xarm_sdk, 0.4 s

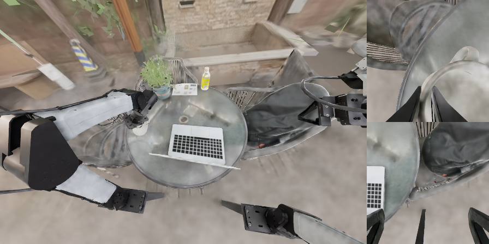R 271 -354 317, 46 0 -89, 0 -100 0, 98. L 332 338 128, 12 62 -78, 77 -55 -32, 13. Camera 59 3 575, 55 12 -82, 10 -99 -7
right.set_servo_cartesian([271.4, -353.8, 316.9, -179.9, -27.4, -0.2])
right.set_gripper_position(849)
left.set_servo_cartesian([331.6, 337.6, 128.2, -157.5, -32.8, 41.9])
left.set_gripper_position(113)

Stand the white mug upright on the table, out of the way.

right.set_servo_cartesian([271.3, -353.7, 317.0, -179.9, -27.4, -0.2])
right.set_gripper_position(850)
left.set_servo_cartesian([400.8, 401.1, 138.6, -189.2, -31.3, 64.9])
left.set_gripper_position(0)
